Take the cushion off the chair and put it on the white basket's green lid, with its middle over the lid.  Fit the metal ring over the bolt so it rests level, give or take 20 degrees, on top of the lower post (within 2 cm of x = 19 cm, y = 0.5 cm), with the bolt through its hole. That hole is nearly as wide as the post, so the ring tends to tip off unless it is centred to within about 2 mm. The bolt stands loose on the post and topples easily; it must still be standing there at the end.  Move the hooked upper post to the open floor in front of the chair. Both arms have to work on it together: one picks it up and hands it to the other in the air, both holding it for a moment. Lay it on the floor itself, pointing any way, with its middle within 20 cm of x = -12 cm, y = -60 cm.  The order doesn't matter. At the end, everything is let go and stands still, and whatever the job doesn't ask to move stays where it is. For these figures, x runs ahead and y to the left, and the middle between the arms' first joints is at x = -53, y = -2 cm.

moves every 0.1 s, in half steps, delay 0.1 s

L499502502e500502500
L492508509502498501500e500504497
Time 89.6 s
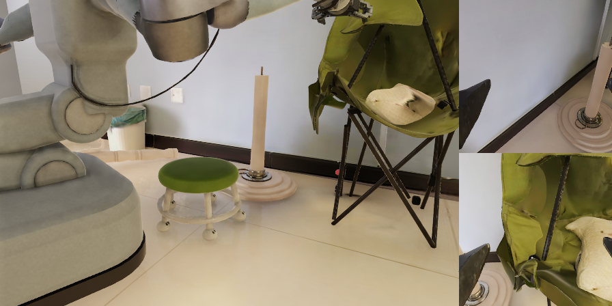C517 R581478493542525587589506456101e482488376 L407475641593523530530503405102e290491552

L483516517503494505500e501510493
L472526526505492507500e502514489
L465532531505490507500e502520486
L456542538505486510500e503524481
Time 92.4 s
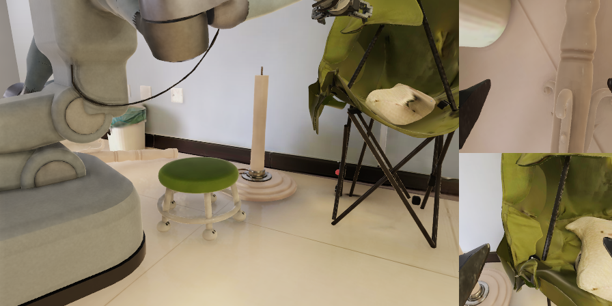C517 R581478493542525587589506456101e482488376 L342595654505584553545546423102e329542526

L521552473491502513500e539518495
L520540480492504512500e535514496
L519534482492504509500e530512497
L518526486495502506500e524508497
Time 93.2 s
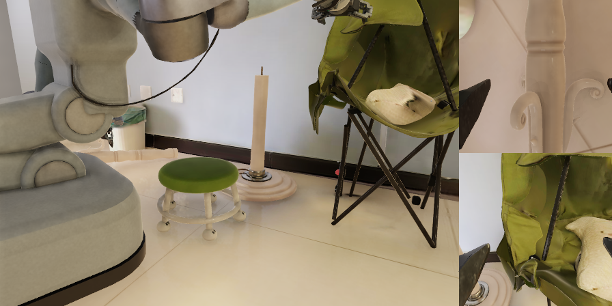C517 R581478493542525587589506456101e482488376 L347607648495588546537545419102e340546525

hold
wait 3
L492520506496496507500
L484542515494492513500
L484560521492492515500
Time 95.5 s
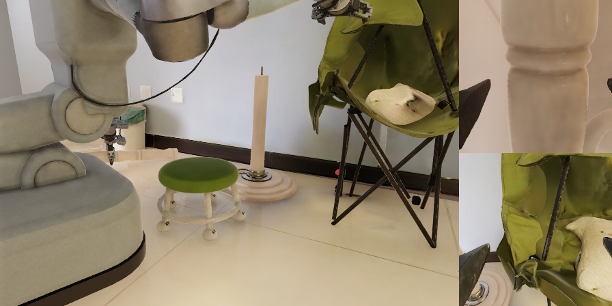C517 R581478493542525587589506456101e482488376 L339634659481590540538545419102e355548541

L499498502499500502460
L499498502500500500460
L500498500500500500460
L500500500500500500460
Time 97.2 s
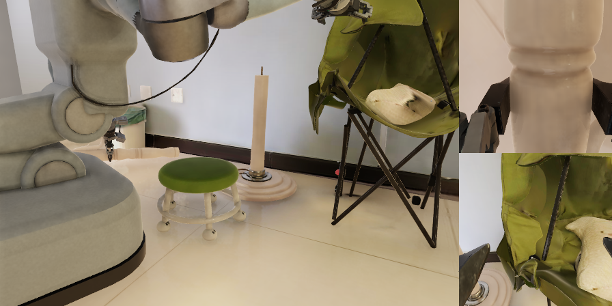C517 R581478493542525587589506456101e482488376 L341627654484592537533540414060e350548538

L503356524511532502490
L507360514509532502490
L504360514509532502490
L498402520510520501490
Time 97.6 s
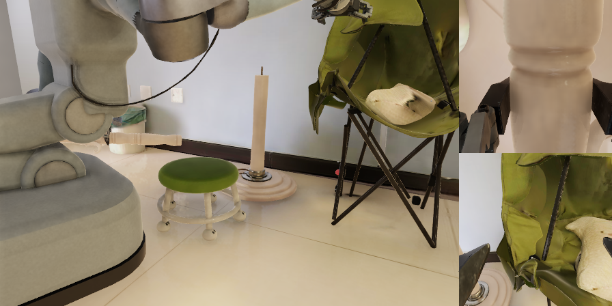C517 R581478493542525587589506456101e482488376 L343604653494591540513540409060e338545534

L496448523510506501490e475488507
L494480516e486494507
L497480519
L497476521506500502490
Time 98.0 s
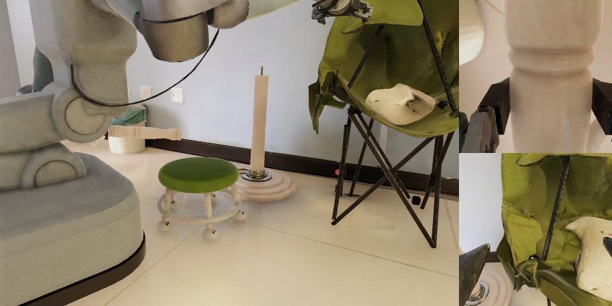C517 R581478493542525587589506456101e482488376 L343597653496591542508542410060e333543533

L498478520506500502490
L498478520
L498478520506500500490
L497478521506500500490
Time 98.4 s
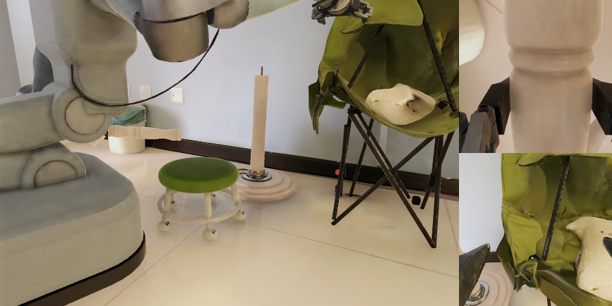C517 R581478493542525587589506456101e482488376 L343597653495591542508542410060e333543534

L496478520506500500490
L496478520506500500490
L497478519507500501490
L497478519507500501490
L497478519
L497478519
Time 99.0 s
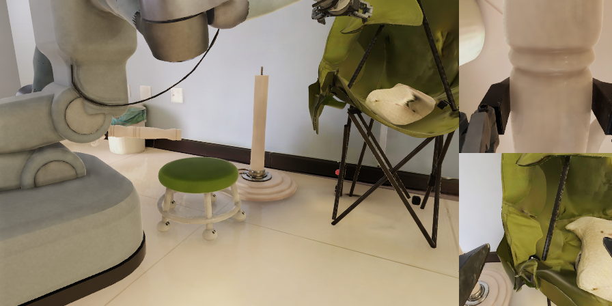C517 R581478493542525587589506456101e482488376 L343598653496591542508542410060e333543534

L497478519
L508476521506502500490e499498510
L544472523505506491490e504500517
L596464524504512480490e507500525
L647452523504518471490e513502533
L684438518503522466490e517502541
L716422503502528459490e520500547
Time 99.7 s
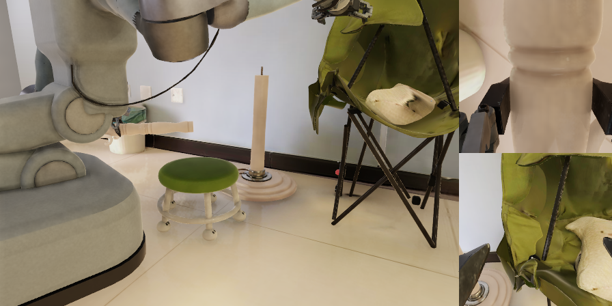C517 R581478493542525587589506456101e482488376 L364595653514591539506539408060e335543537

L738404483500536455490e525500551
L750384458497540452490e528498556
L751366430493544451490e528496559
L740352399490548451490e529494560
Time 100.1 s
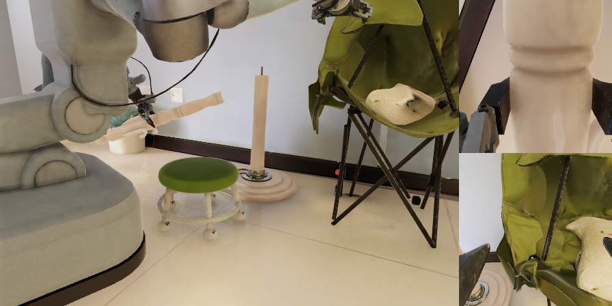C517 R581478493542525587589506456101e482488376 L412581645551582525495532405060e340543546

L721340372488552453490e531492559
L693334347487556454490e531488559
L659332328486558458490e529486558
L623336318485558463490e531484556
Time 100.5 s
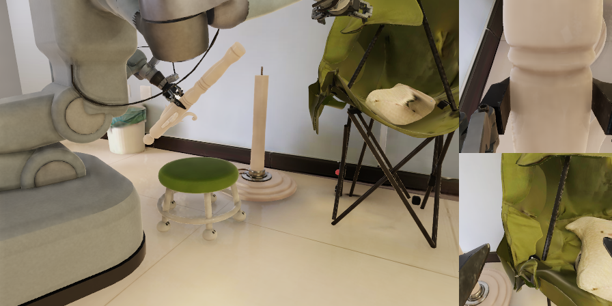C517 R581478493542525587589506456101e482488376 L454553616578562490469525408060e345542557

L586344317484558467490e528482553
L552356322483556471490e526482549
L525370335484552476490e523482544
L502386355487546481490e519482538
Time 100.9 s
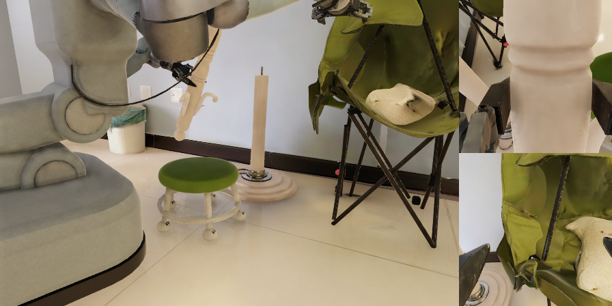C517 R581478493542525587589506456101e482488376 L470527580577541451439522424060e350539567

L488404377489540485490e518484534
L482422402491532486490e513486527
L481442430492524491490e511490521
L488462463497514495490e508492515
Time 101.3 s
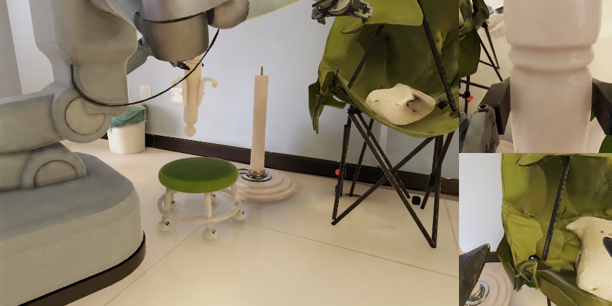C517 R581478493542525587589506456101e482488376 L469512557564529429423521440060e353536572

L496476486498506496490e505494510
L498482499
L500484500
L500484503
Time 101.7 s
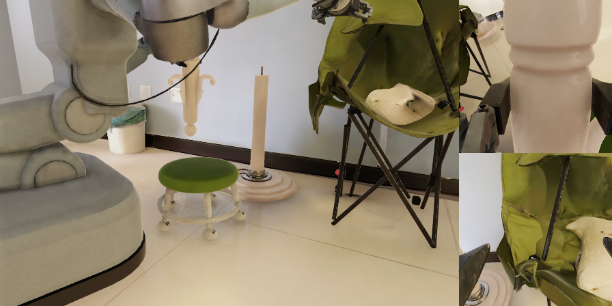C517 R581478493542525587589506456101e482488376 L468510553561528426420521443060e353535574

L500484503
L500484503
L500484503
L500484503
L502490504
L502494501
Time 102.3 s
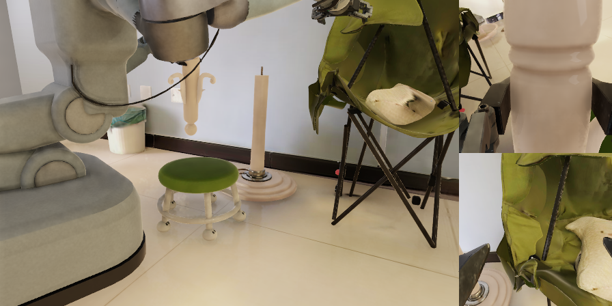C517 R581478493542525587589506456101e482488376 L468508553561527426421522443060e354535574

L500496500
R496506502502498501500e497506500 L500496500
R481524510506492502500e490524502
R460550521513484503500e481550507
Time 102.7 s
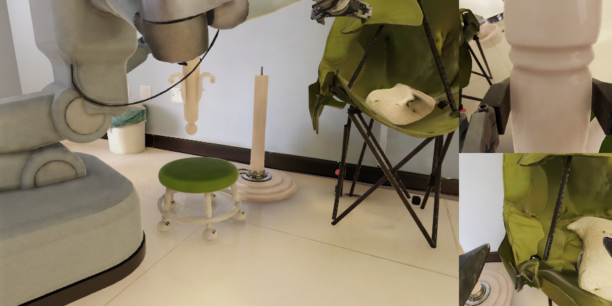C517 R580479493540524588590506457101e481490376 L468508553561527426421522443060e354535574

R436574537519476506500e471572515
R406586559524468506500e466590526
R373586580529460504500e464602541
R336580601533450502500e465610558
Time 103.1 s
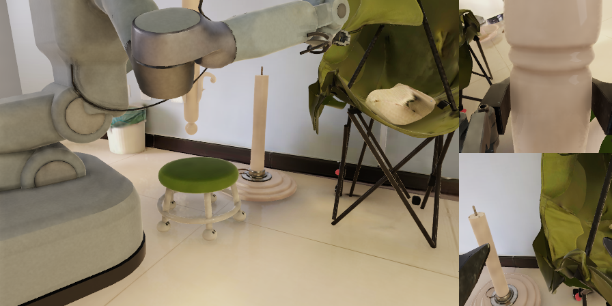C517 R565493502522511597596513477101e476504381 L468508553561527426421522443060e354535574

R305560616537442498500e471608573
R281542622538438493500e474604587
R268524616539436489500e479594596
R267506599539438486500e482582599
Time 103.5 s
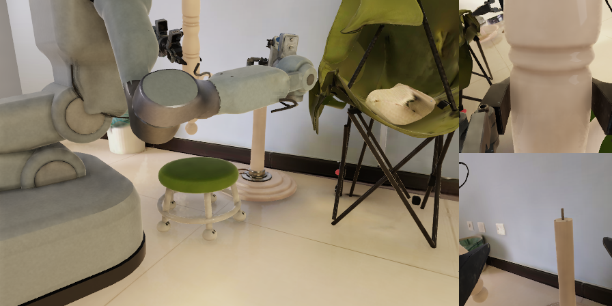C517 R524505525480486597597509521101e470525395 L468508553561527426421522443060e354535574

R283494578534442485500e485566596
R311488555530450484500e489550586
R358486535526464486500e493534566
R415490518515478492500e495518539
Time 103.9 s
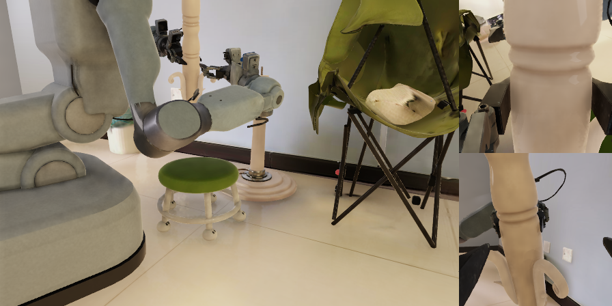C517 R483505540444470577582490556101e467538413 L468508553561527426421522443060e354535574

R465496507505490497500e500506516
R493498502
hold
hold
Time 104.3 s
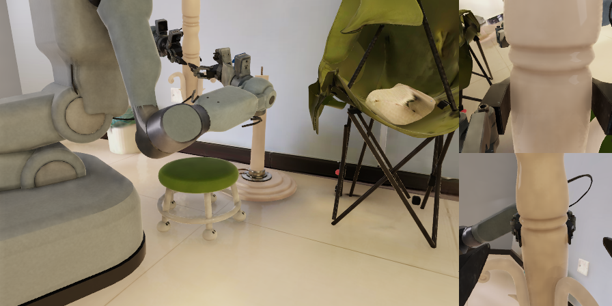C517 R476504542438468571578485561101e466540417 L468508553561527426421522443060e354535574

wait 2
R485492517
R471484533
R460478539501500498500e514496505
R463480536e520492502
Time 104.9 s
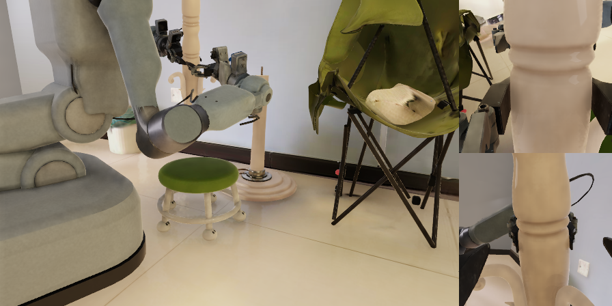C517 R473503546438468572578485561101e467541419 L468508553561527426421522443060e354535574

R468484528
R477488520
R483490517
R485492517
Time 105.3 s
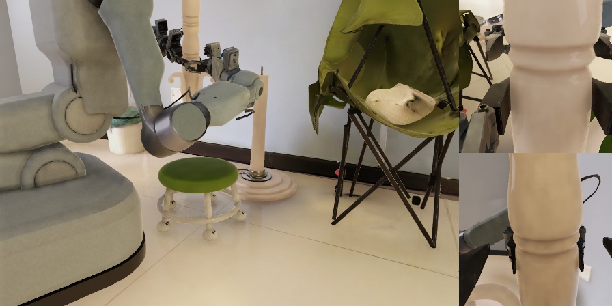C517 R467500552438468571578484561101e469540420 L468508553561527426421522443060e354535574

R487492515e509498502
R487492512e510496501
R489494509
R489494509
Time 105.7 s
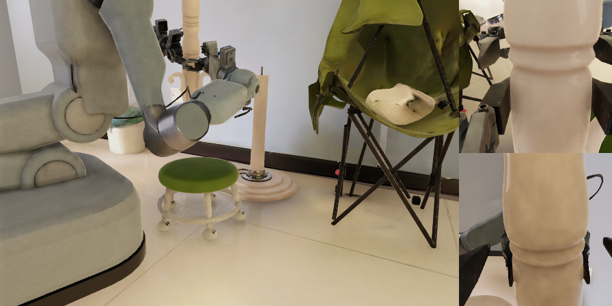C517 R465499555438468571578484561101e470540422 L468508553561527426421522443060e354535574

R489494512
R491494508
R496496505500500500460
R499496502500500500460
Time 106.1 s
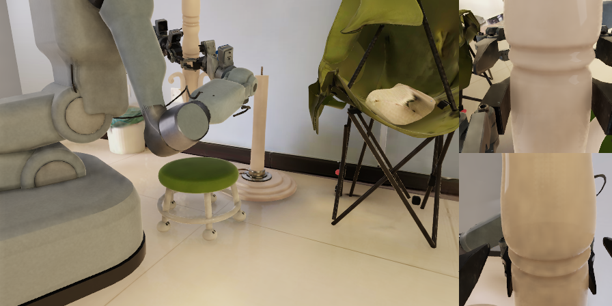C517 R463498556437468571578484561097e470541423 L468508553561527426421522443060e354535574

R499498502500500500460
R500498500500500500460
R500498500500500500460
R497498500500500500460
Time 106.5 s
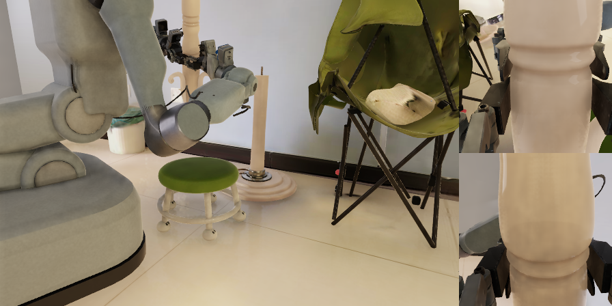C517 R463498556438468571578484561060e470541423 L468508553561527426421522443060e354535574

R497498500500500500460
R497498500500500500460
hold
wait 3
L500500500500500500525
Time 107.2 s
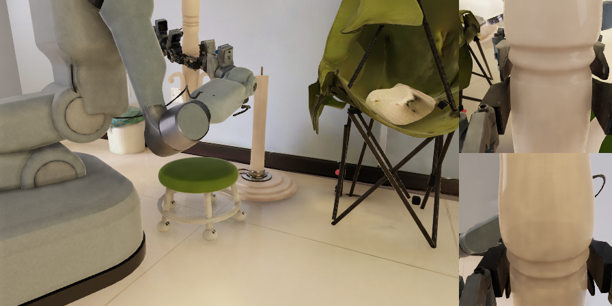C517 R463498556438468571578484561060e470541423 L468508553561527426421522443060e354535574

L500500500500500500525
L502506501502500501522
R500494497 L500506500502500501508
R501492498 L500506500
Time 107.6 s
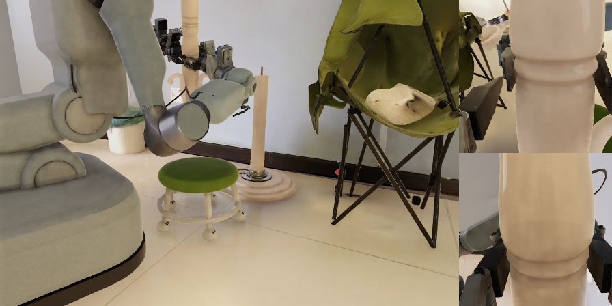C517 R463499557437469572578485561060e470541423 L468507554561527426421523443083e354535574

R501492498 L498508499
R501494498 L498508499
R501494498 L498508499
R503494500 L483500520
R503494500 L467492538
R503494500 L474496536e451460534
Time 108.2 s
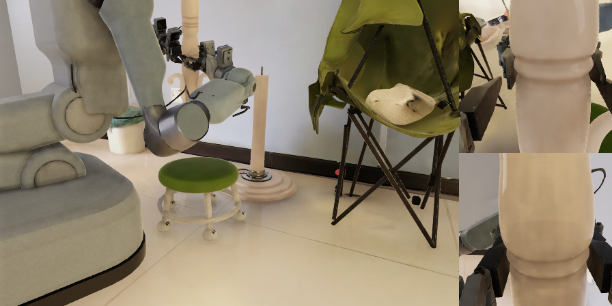C517 R463499557437469572578485561060e470541423 L466505555561526425421523443084e352533576

R501490498 L479504533e454462531
R501490498 L478506528
R501490498 L481504531
R501490498 L482504527e460462524
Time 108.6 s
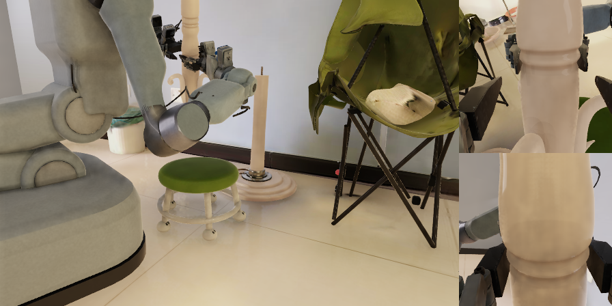C517 R463500557437469572578485561060e470541423 L461503561561527425421524443084e344526581

R501490498 L485504524e454452529
R501490498 L488512519
R501490498 L492512515
R501492498 L490508515e469462518
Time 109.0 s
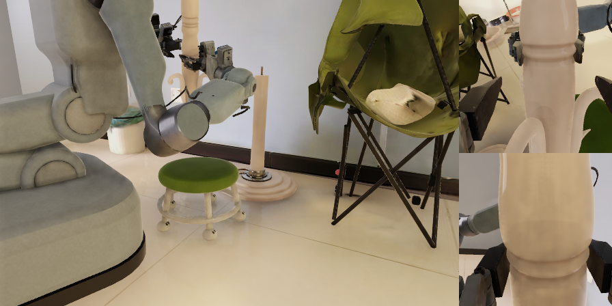C517 R463499556437469572578485561060e470541423 L458502564561527426421524443084e338520585

R503496500 L488506516e459450522
L490514518
L495512512
L498510509e482474511
